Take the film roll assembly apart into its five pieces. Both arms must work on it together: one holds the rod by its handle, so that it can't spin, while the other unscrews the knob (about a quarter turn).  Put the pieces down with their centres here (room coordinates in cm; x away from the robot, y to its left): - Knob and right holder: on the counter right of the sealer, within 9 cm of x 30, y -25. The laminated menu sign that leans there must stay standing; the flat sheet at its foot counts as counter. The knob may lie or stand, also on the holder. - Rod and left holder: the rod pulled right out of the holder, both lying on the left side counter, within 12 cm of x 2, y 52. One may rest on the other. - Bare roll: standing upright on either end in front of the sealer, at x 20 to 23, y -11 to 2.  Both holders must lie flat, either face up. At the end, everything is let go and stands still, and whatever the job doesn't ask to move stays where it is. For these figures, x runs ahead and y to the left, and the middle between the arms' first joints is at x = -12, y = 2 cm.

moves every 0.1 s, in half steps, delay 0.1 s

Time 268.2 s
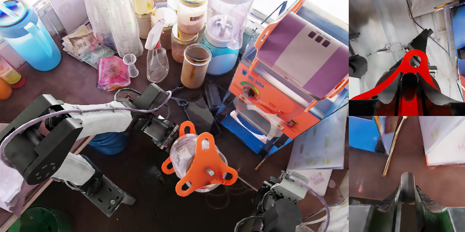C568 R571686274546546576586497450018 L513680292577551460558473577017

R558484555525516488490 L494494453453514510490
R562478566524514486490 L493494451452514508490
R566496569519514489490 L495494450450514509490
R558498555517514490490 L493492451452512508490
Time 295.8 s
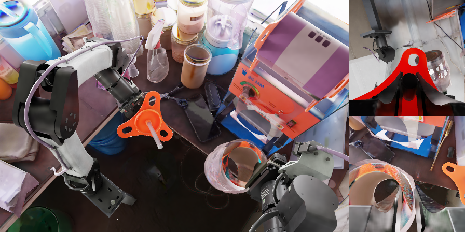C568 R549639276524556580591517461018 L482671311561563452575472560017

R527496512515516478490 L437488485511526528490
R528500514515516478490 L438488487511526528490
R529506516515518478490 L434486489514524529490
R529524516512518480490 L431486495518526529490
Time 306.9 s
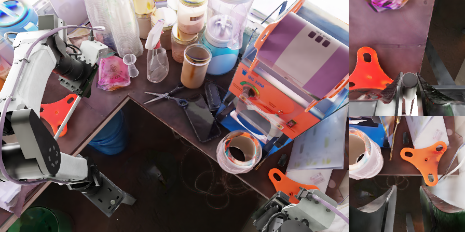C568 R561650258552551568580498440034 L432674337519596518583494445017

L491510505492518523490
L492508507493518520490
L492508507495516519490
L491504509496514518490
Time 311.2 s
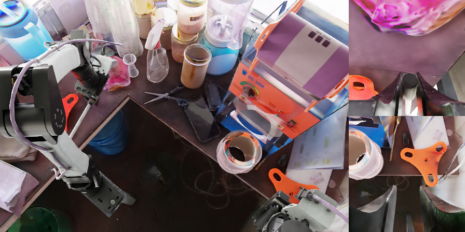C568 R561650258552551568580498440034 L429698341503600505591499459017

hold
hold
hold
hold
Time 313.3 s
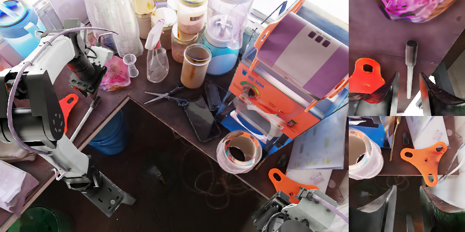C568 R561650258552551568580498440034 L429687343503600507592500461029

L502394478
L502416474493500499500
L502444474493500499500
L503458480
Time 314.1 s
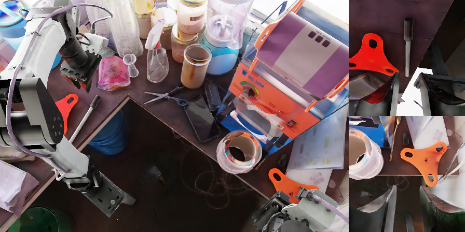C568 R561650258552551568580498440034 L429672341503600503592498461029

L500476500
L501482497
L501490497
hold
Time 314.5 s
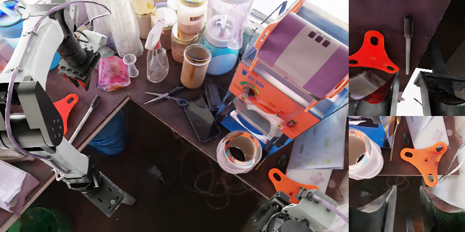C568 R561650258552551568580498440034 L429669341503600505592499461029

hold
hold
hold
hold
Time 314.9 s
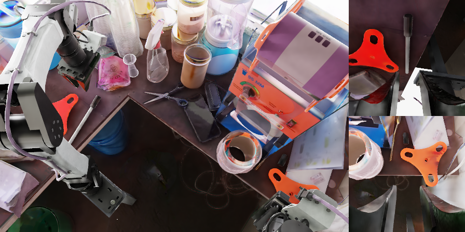C568 R561650258552551568580498440034 L429669341503600504592499461029

hold
hold
hold
hold
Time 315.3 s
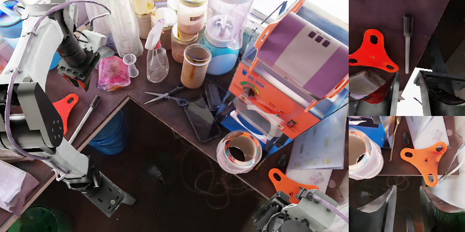C568 R561650258552551568580498440034 L429669341503600504592499461029

hold
hold
hold
hold
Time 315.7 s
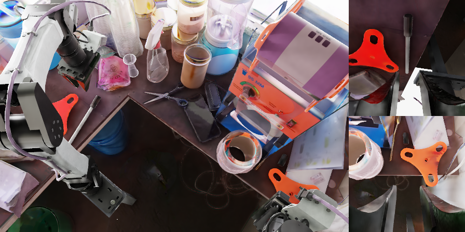C568 R561650258552551568580498440034 L429669341503600504592499461029

hold
hold
hold
hold
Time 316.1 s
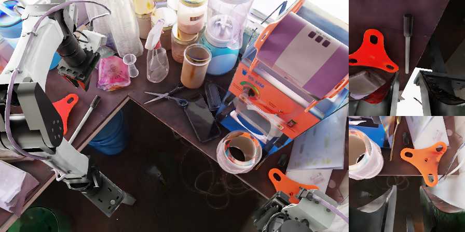C568 R561650258552551568580498440034 L429669341503600504592499461029

done
